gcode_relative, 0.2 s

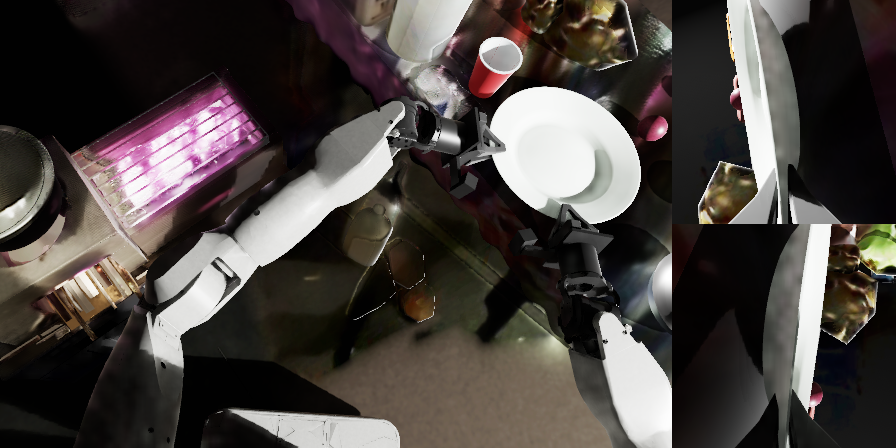R 556 -411 461, 95 -9 -31, 31 -2 95, 5. L 666 -295 460, 6 -94 -32, -3 32 -95, 6. Base. Camera 220 34 1212, 34 -6 -94, 6 -99 8

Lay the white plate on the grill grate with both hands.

T1 G91 G1 X0.4 Y0.0 Z2.4 A0.1 B0.3 C0.0 S0.0
T2 G91 G1 X0.7 Y0.4 Z2.6 A0.2 B-0.1 C0.1 S0.0
